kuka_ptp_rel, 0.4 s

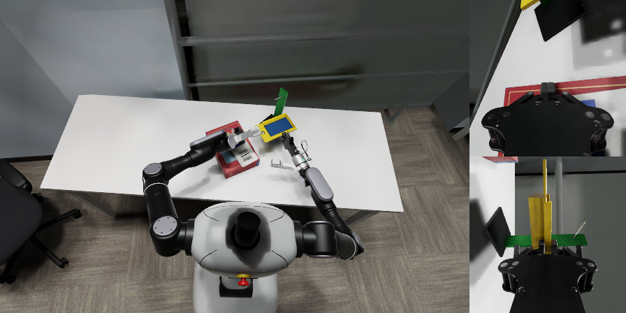R joints 5 38 -23 -93 -52 -5 -9, 553 -207 145, 91 41 -1, 2 -2 100, 9. L joints -64 23 86 -79 -34 40 0, 595 -11 77, 66 -37 -65, -75 -40 -53, 0. Camera -146 41 1258, 46 -1 -89, 3 -100 2

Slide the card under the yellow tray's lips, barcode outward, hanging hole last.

R: GRIP(0.0)
L: PTP_REL {A1 1.09, A2 2.53, A3 -0.39, A4 -5.02, A5 -0.49, A6 1.91, A7 1.96}
